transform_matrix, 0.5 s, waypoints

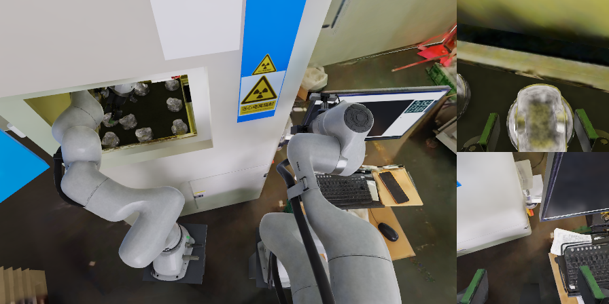R 349 -279 626, 46 1 -89, 3 -100 0, 86. L 561 626 364, -38 54 -75, 85 52 -5, 75. Camera -154 7 1365, 48 0 -88, 5 -100 2
right matrix: 0.886 0.025 0.464 0.349 0.021 -1.000 0.015 -0.279 0.464 -0.003 -0.886 0.626; gripper: 0.086
left matrix: -0.369 0.850 -0.376 0.561 0.656 0.525 0.543 0.626 0.659 -0.047 -0.751 0.364; gripper: 0.075

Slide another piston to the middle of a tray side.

left matrix: -0.379 0.851 -0.363 0.564 0.660 0.524 0.539 0.628 0.648 -0.035 -0.760 0.359; gripper: 0.016
